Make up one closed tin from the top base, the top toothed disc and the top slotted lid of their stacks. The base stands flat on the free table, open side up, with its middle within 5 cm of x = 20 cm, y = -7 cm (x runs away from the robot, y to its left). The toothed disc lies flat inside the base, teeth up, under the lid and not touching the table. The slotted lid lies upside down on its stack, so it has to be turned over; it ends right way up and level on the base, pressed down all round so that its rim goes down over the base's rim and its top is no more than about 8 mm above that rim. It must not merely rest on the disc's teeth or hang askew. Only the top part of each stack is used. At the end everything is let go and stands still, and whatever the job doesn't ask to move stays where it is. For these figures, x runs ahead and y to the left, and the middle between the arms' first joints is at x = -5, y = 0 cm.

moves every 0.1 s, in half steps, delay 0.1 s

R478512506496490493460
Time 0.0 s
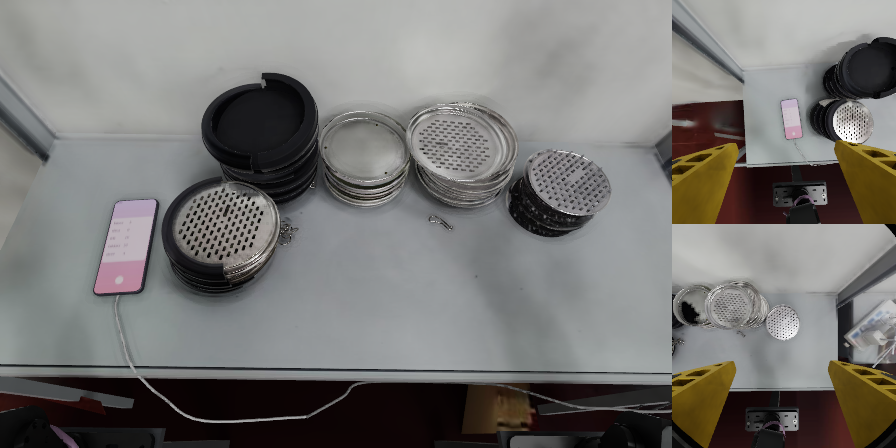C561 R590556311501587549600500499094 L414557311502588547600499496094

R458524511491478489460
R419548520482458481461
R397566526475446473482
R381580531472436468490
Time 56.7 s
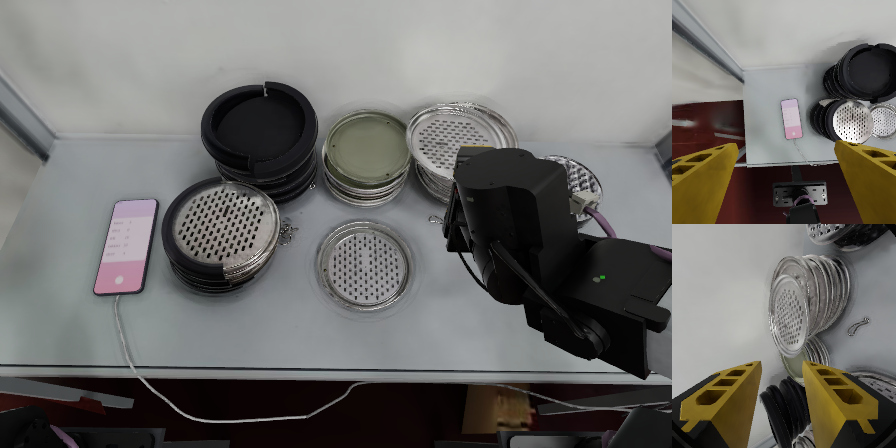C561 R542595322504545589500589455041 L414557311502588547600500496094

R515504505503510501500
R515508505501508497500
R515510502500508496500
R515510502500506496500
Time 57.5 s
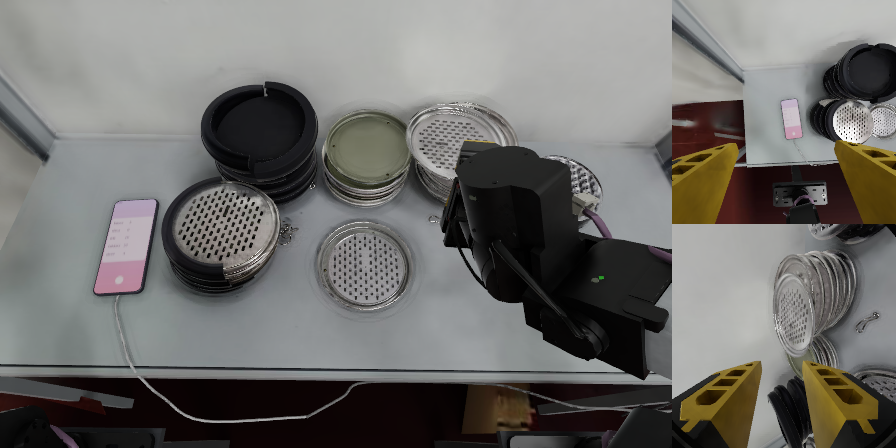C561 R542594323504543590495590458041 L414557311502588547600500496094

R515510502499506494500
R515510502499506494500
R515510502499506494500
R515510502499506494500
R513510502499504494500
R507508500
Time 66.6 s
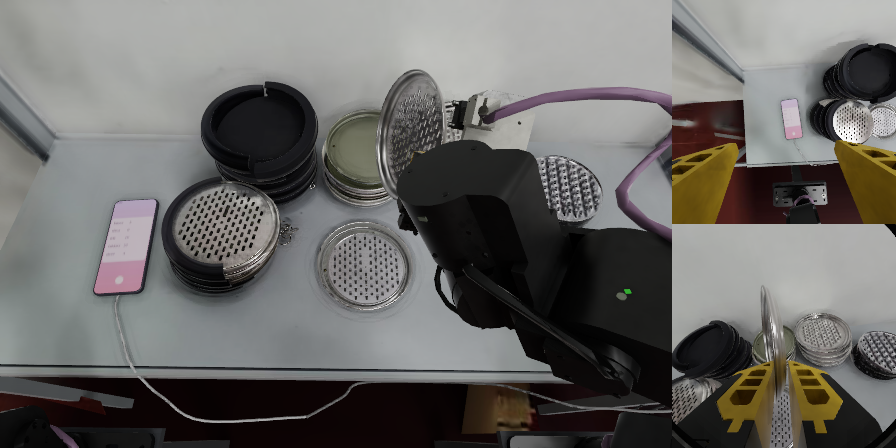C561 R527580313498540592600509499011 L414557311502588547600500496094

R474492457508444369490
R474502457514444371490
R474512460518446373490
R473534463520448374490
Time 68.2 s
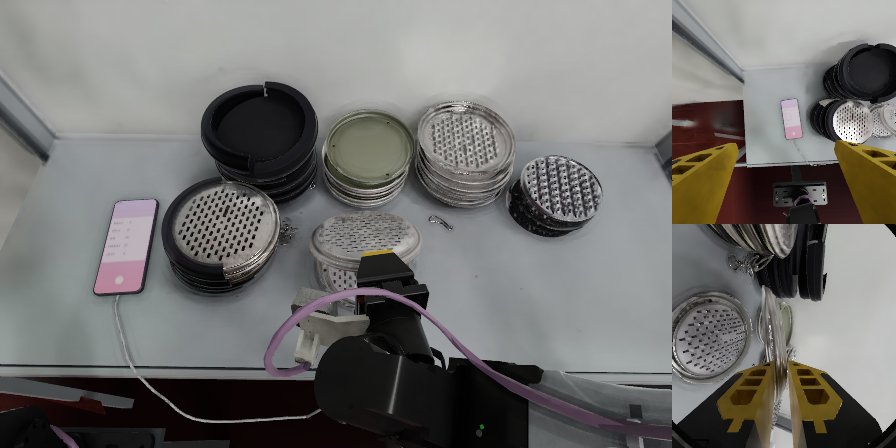C561 R514603296486531594495405531011 L414557311502588547600500496094

R509506499
R509508499
R509508499
R509506499
R509508499
R509508499
R509508499
R509508499
R509508499
R509508499
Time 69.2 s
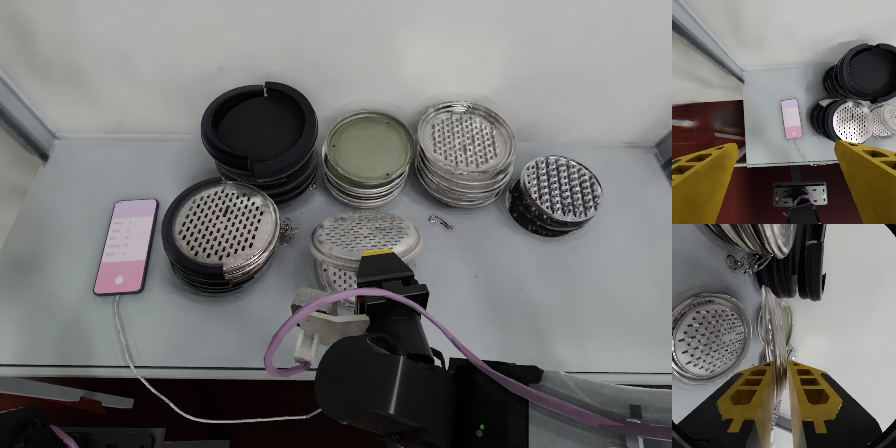C561 R514603296486531594495405531011 L414557311502588547600500496094

R506506499
hold
hold
hold
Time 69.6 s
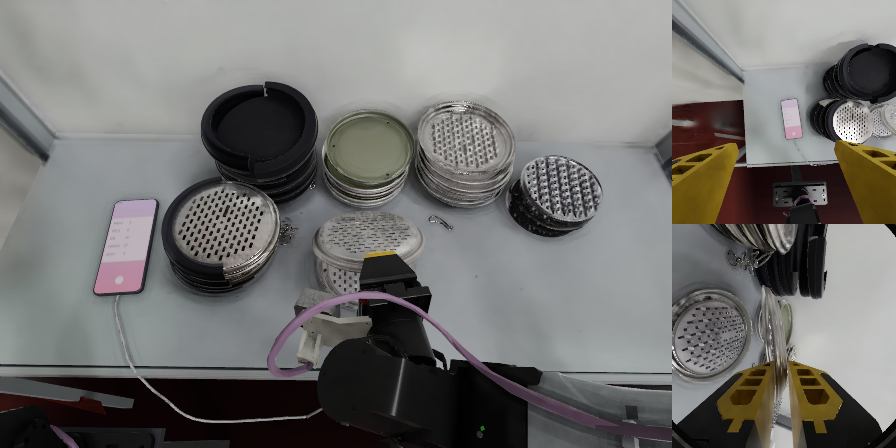C561 R515603296487530594495405530011 L414557311502588547600500496094

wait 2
R501516497
R500530496
R500528496
R498524497
R496516498502502508490
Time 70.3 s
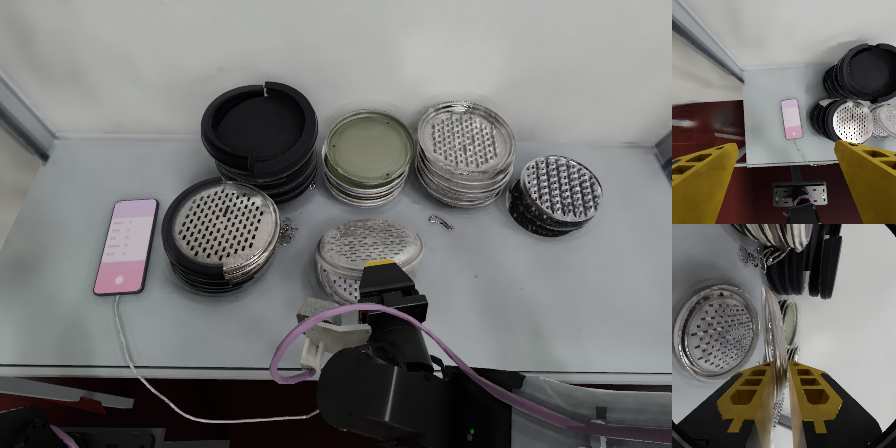C561 R515608296488531594492405530011 L414557311502588547600500496094

R495518496502502508490
R498516497
R496512498501502506490
R497510499501502506490
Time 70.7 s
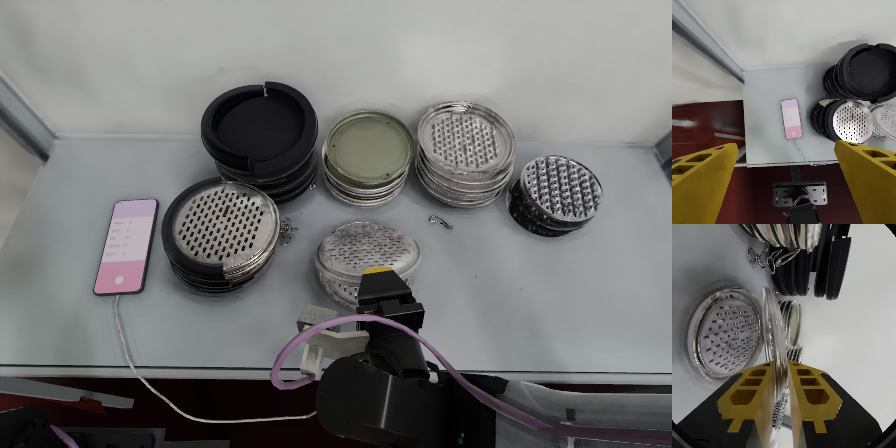C561 R515611295487530594493405530011 L414557311502588547600500496094

R496514498
R499516498
R499510498
hold
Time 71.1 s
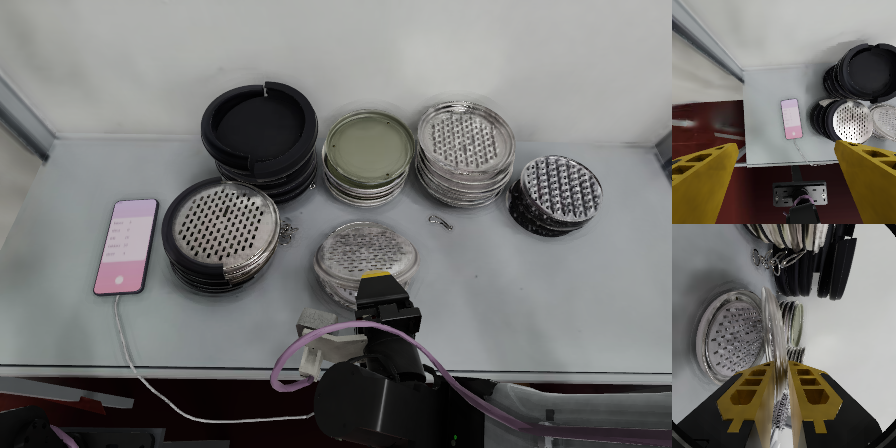C561 R514614294488530595493405529011 L414557311502588547600500496094

hold
hold
hold
hold
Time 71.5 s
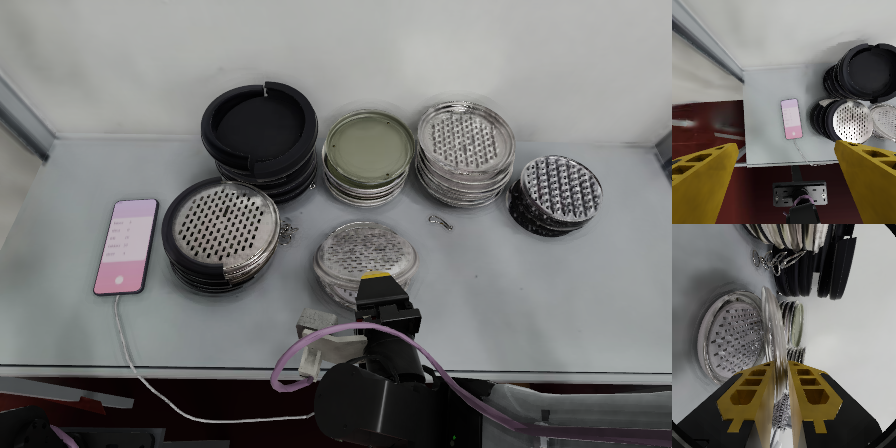C561 R514614294487530595495405529011 L414557311502588547600500496094

R502510496488500500521
R504520491477500497521
R503532486469498495517
R498536480464498498500
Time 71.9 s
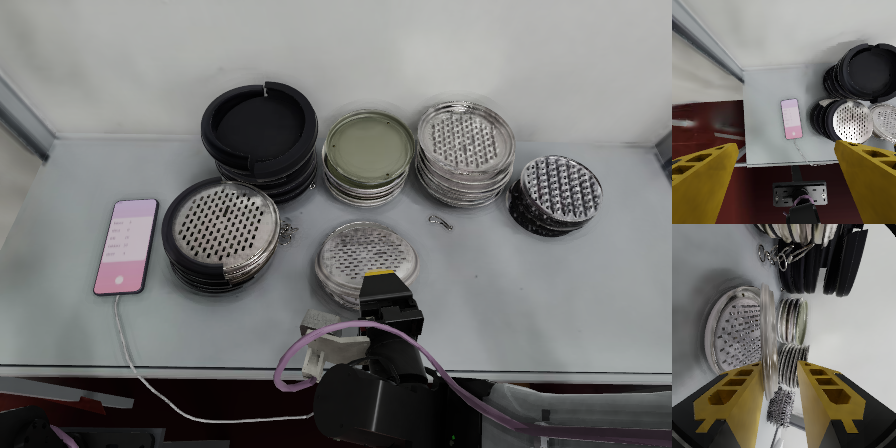C561 R515616294489534594494406533031 L414557311502588547600500496094

R498542480464498498500
R499546479461498497500
R499544479463498496500
R499542479462498495500
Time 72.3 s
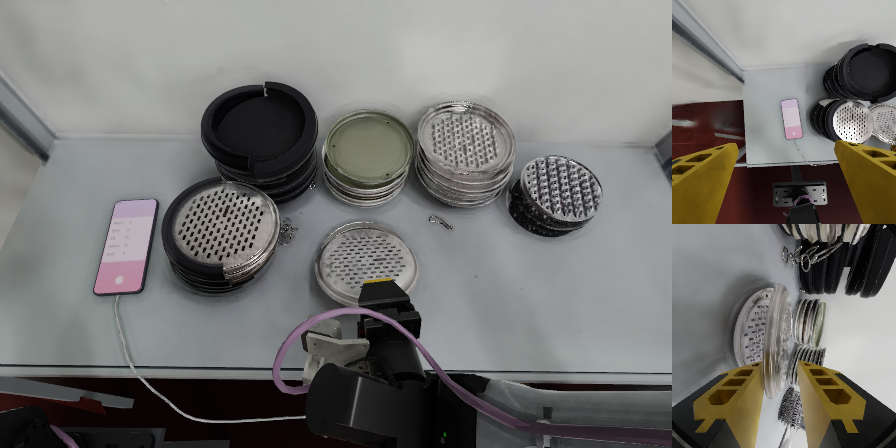C561 R516621291489547588493411546031 L414557311502588547600500496094

R500534472460498496500
R503528466459498494500
R505504469454498493500
R504480472449498493500
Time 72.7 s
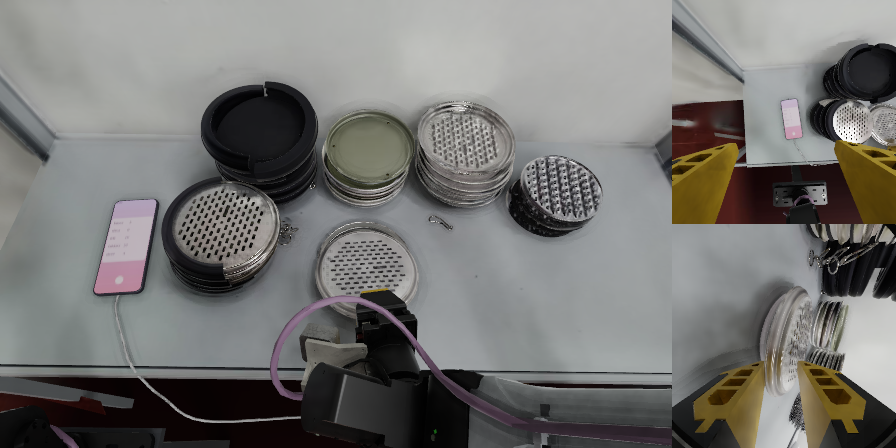C561 R515626288490560580491420559031 L414557311502588547600500496094

R504464479451498496500
R509466483455498494500
R515488482464498491500
R518500483474496488500
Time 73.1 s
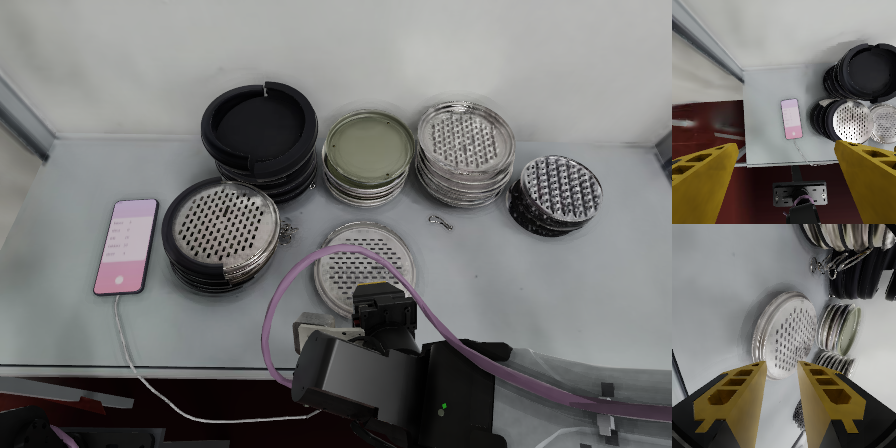C561 R514620287489573568493431572031 L414557311502588547600499496094

R513504483482496492500
R507500489485496495500
R503496493490498499500
R501492495490498499500
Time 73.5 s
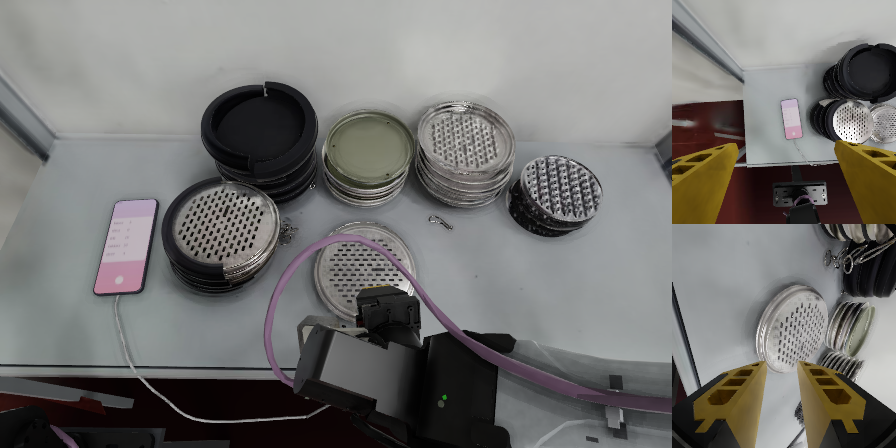C561 R516621285492577563489436576031 L414557311502588547600499496094

R501492497491498501500
R501492497493498500500
R499490498493498500500
R498490497493498500500
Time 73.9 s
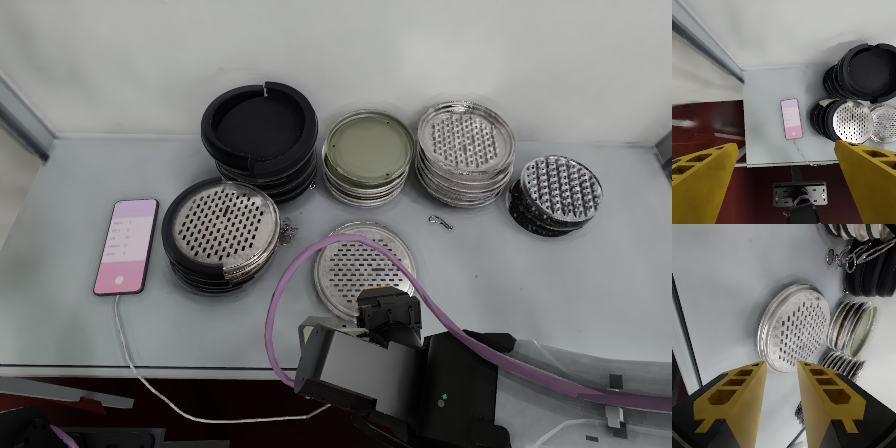C561 R516621285492577563489437577031 L414557311502588547600499496094

R498490497493498500500
R498490497494498501500
R498492497494498501500
R499492498494498501500
R502510487488498500469
R503528477484498500469
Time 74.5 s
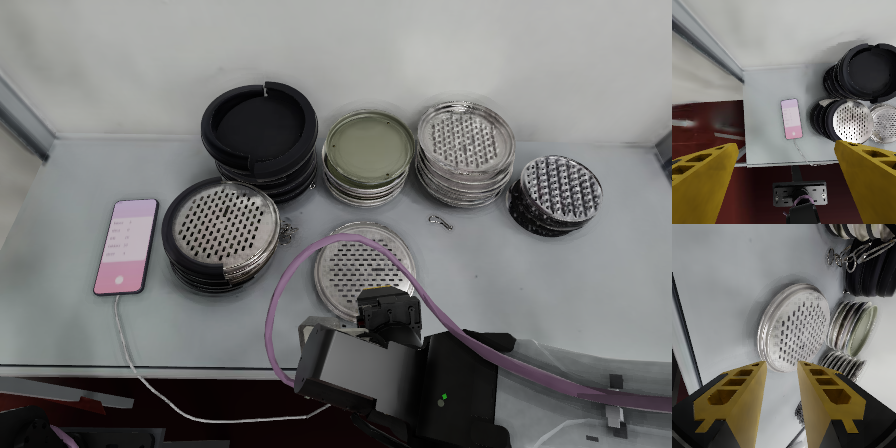C561 R516621285492577563489437577022 L414557311502588547600499496094

R506546471481498500486
R510564466480498498500
R508564474482498497500
R499554487486498499500
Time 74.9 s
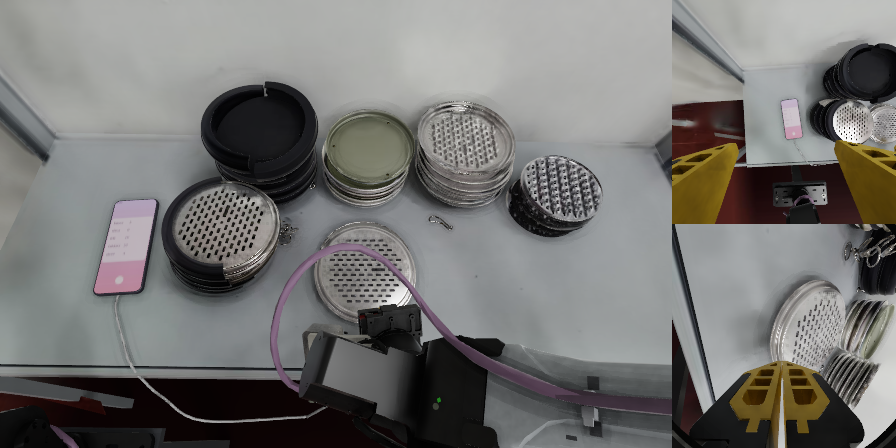C561 R517627283493580560489440579000 L414557311502588547600499496094

R492532502489498502500
R493518511490498503500
R495510515491498501500
R499508517490498499500
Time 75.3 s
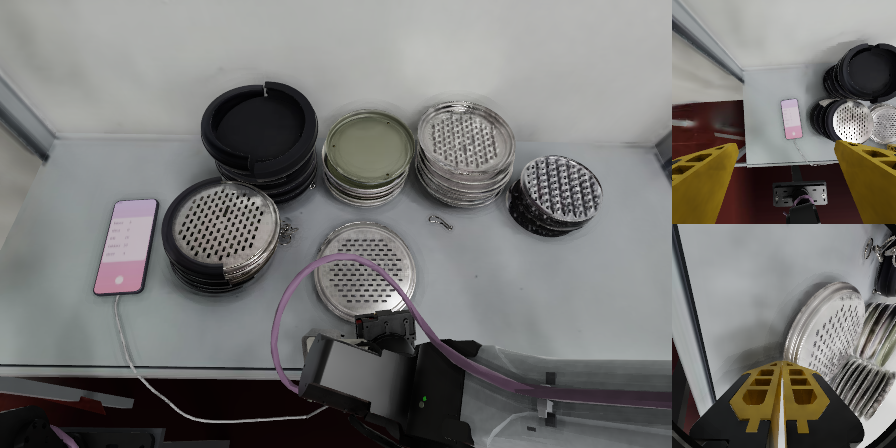C561 R516631283492581558489441580000 L414557311502588547600499496094

R499508514491496496500
R496504516492494498500
R491502517493494500500
R490500518493494500500
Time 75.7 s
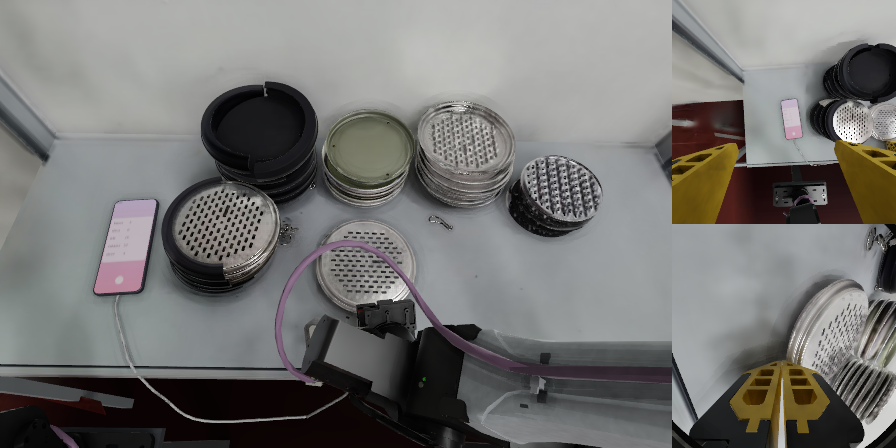C561 R517632287493581558490442581000 L414557311502588547600499496094

R490482511493494500500
R490464503493494500500
R487446522491496501500
R490434541491496501500
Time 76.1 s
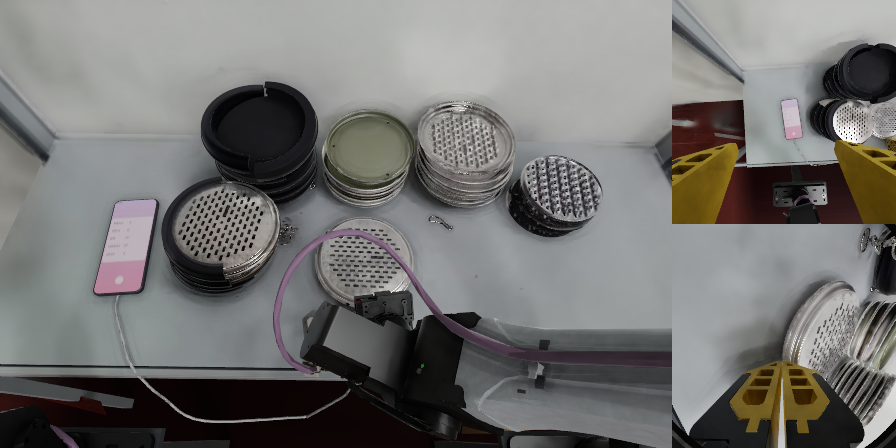C561 R516630289493581558489442581000 L414557311502588547600499496094

R488444565488496500500
R490462573486494497500
R492480553485490495500
R493512539484488493500
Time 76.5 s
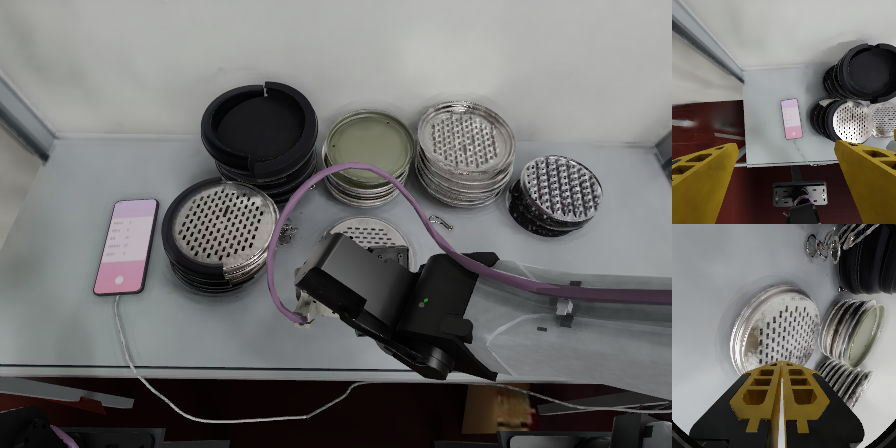C561 R514622299493581558494441581000 L414557311502588547600499496094

R494534529484488493500
R493544520485490495500
R490538518490492499500
R485524509493492504500
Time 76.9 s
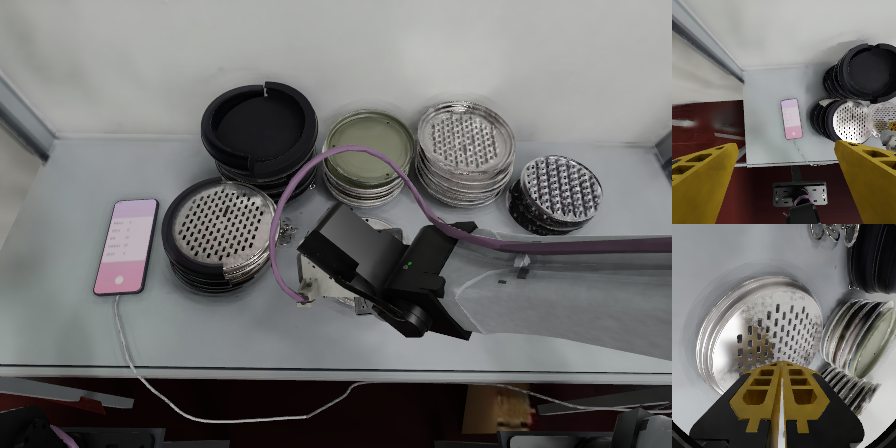C561 R515627306496584554490446583000 L414557311502588547600499496094

R484518505494492506500
R489512502494494506500
R495510499492494502500
R500488493491494501500
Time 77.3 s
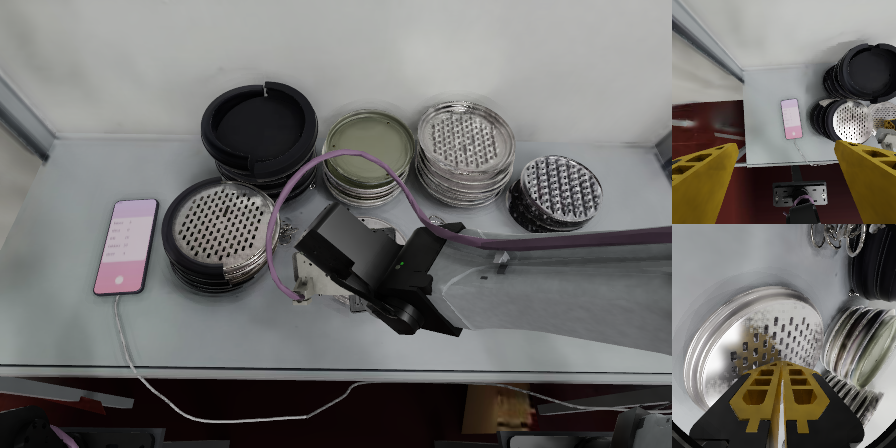C561 R513628307494583555490445583000 L414557311502588547600499496094

R505468488490496499500
R505454485490496499500
R501442486492496502500
R498452489495496503500
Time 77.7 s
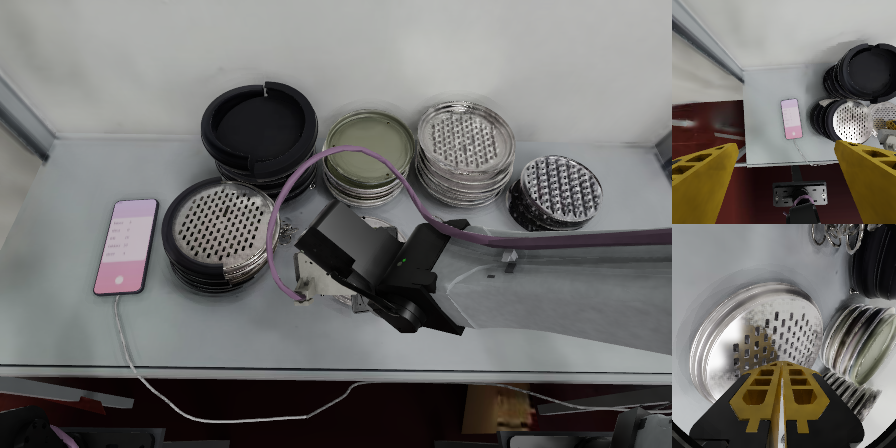C561 R514626307495584554489446583000 L414557311502588547600499496094

R499470491492496502500
R499484491491496501500
R498486492492496502500
R494484494495496503500
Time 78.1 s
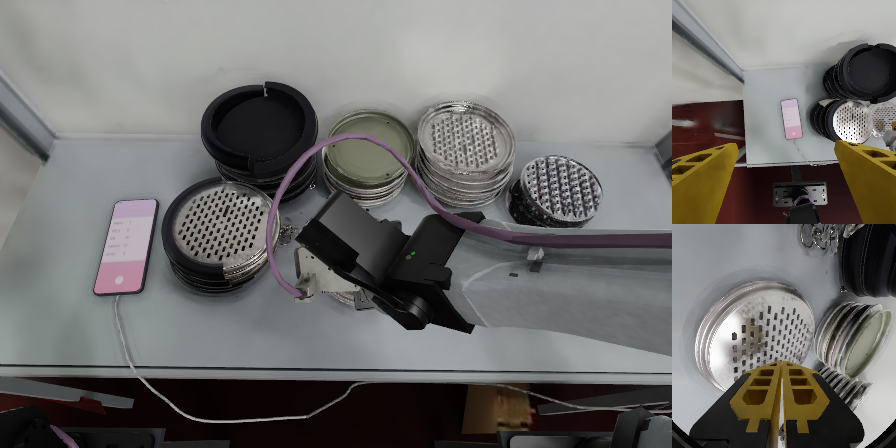C561 R514623306495584554488446583000 L414557311502588547600499496094

R494484494495496503500
R493484497495496503500
R492484495495496503500
R493484497496496505500
R493484497496496505500
R492484495496496505500
R493484497496496505500
R493484497496496505500
R498474469499496505540
R500462442500496504540
R503464442500496504540
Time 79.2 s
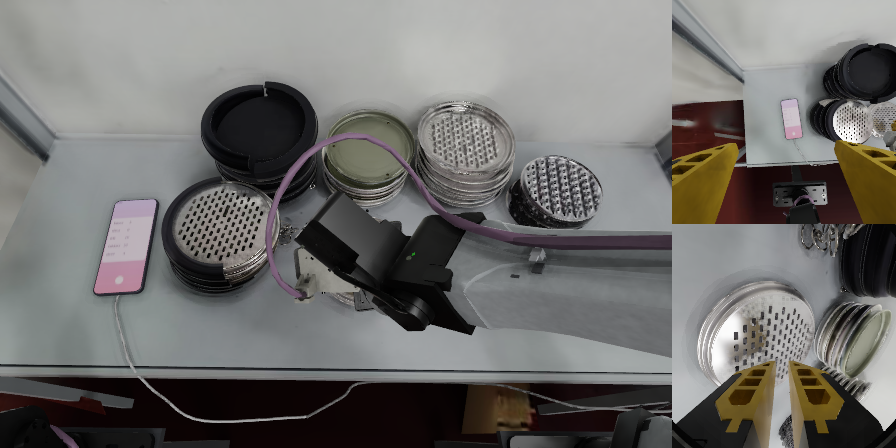C561 R514622305494584554488445583025 L414557311502588547600499496094

R512468442499500503521
R521478450499504498515
R525482448
R520480451499502498500
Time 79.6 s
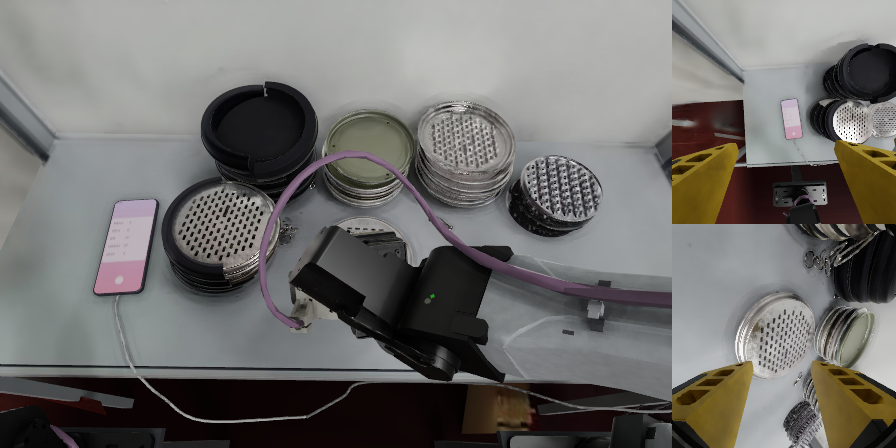C561 R513617296491582556488443581059 L414557311502588547600499496094

R520482460
R524486470
R520488474498502497500
R521490476
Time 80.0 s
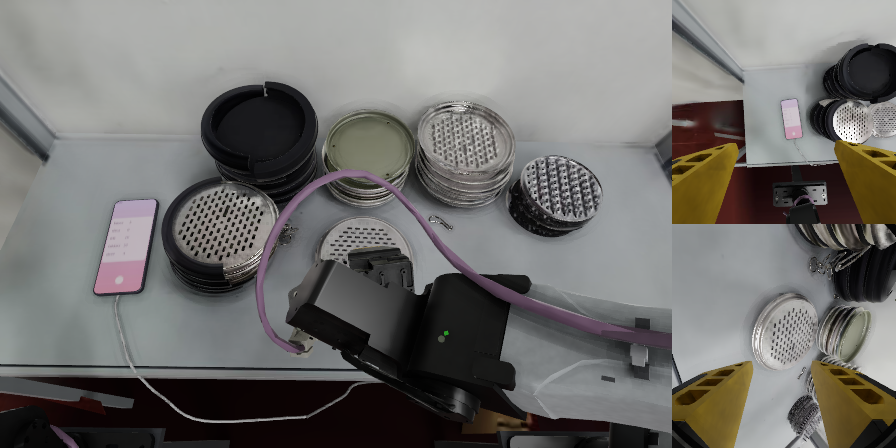C561 R513615291490581557489442581059 L414557311502588547600499496094

R518488475
R518488475498500497500
R518488475
R517490481
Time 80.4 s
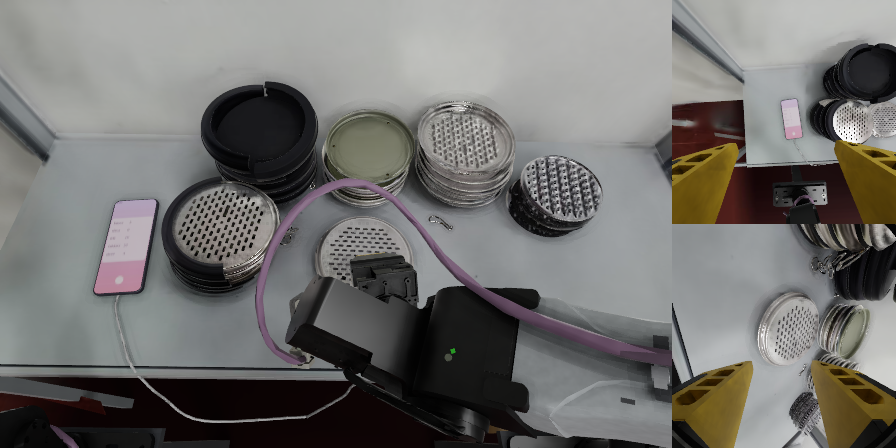C561 R514614288491581558489441580059 L414557311502588547600499496094

R517492485
R515494491
R514494492
R514494492
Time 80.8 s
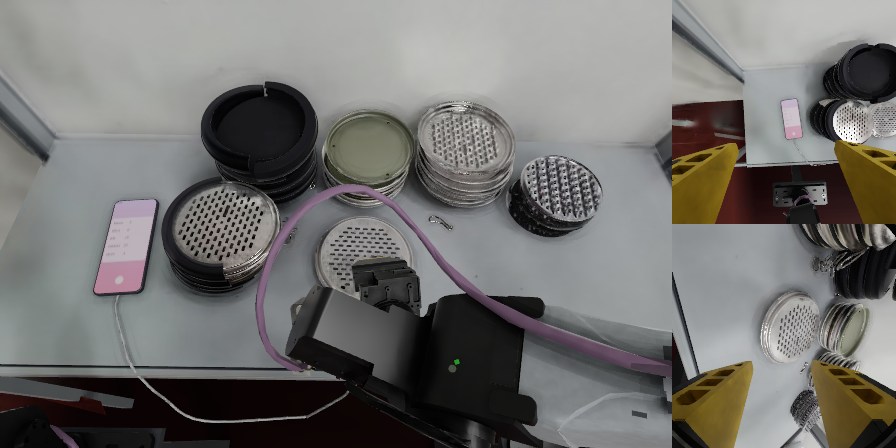C561 R515614287491581558490441580059 L414557311502588547600499496094

R512494493
R512494493
R512494493
R512494493
R512494493
R509496492
R508500493
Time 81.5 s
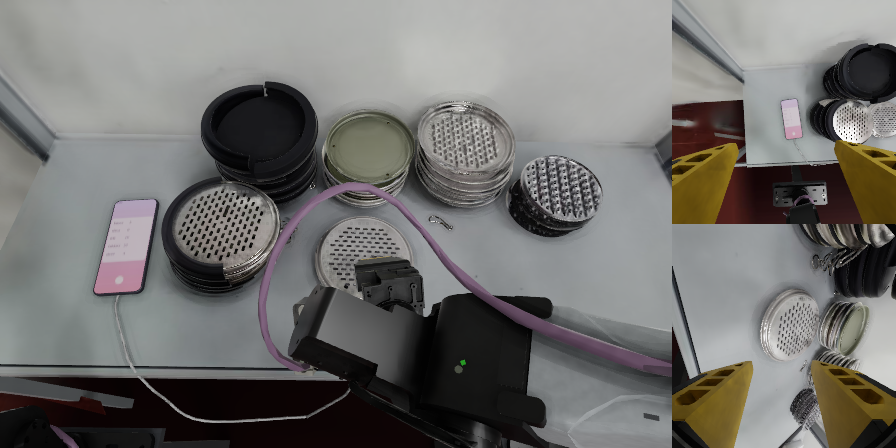C561 R515613287492581558490441580059 L414557311502588547600499496094

R504504495
R502504496
R501502497
R500502496
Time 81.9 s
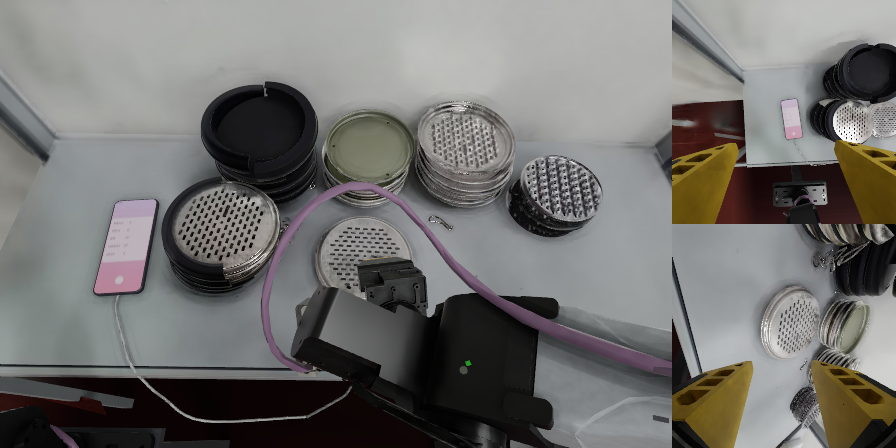C561 R516613287492581558489442580059 L414557311502588547600499496094

R500502496
hold
hold
hold
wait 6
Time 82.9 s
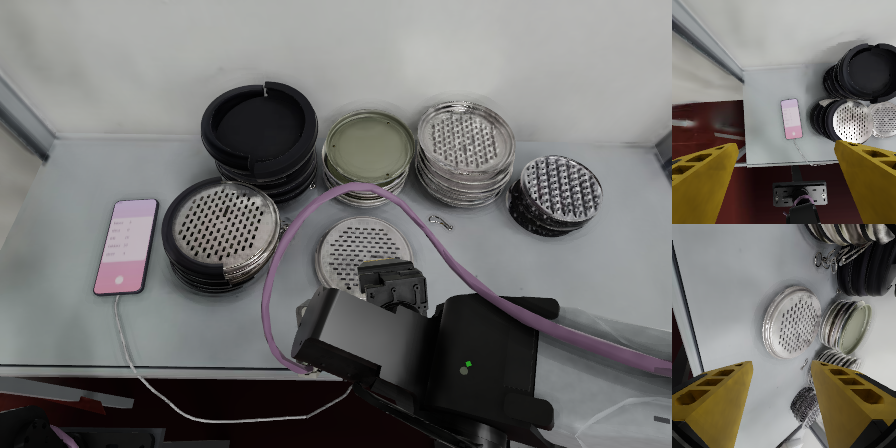C561 R516613286492582557489442581059 L414557311502588547600499496094

hold
hold
hold
hold
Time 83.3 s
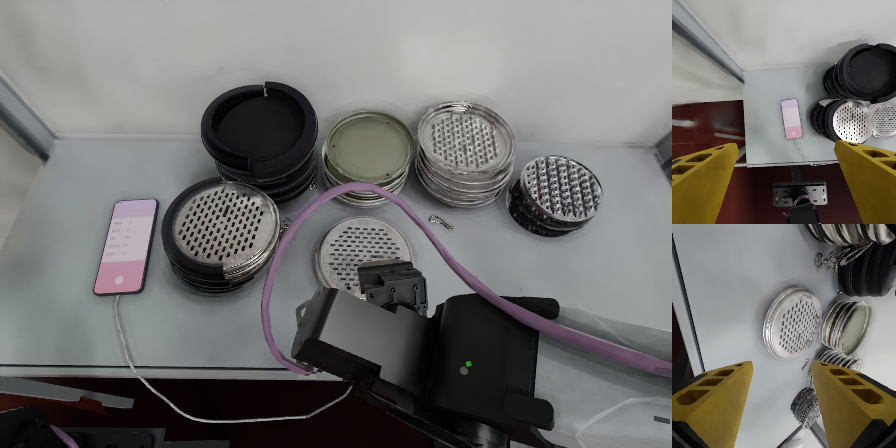C561 R516613286492582557489442581059 L414557311502588547600499496094

hold
hold
hold
hold
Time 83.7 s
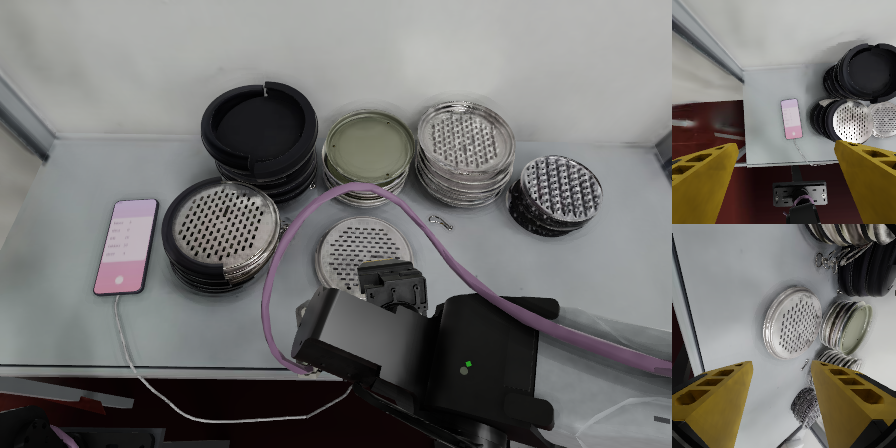C561 R516613286492582557489442581059 L414557311502588547600499496094

done
